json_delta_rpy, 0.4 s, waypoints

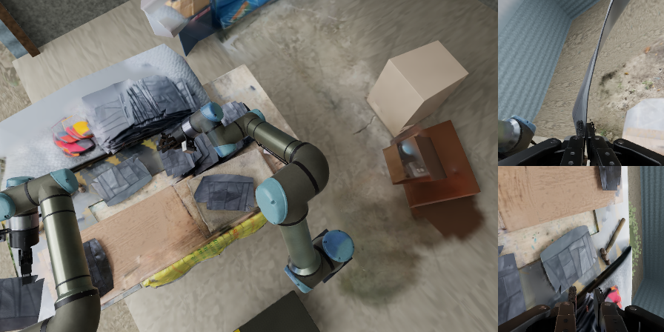R 723 -84 232, 35 69 -63, 22 59 77, 21. L 524 502 318, -64 55 -54, 72 19 -66, 5. Camera 18 6 1372, 34 -26 -91, -61 -79 0

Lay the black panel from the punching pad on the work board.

{"right": {"position": {"x": -12.1, "y": -165.7, "z": 48.1}, "rotation": {"roll": 0.7, "pitch": 2.7, "yaw": -10.1}, "grip": 0.25}, "left": {"position": {"x": 0.0, "y": 0.3, "z": 0.1}, "rotation": {"roll": 0.0, "pitch": 0.0, "yaw": 0.1}, "grip": 0.00}}
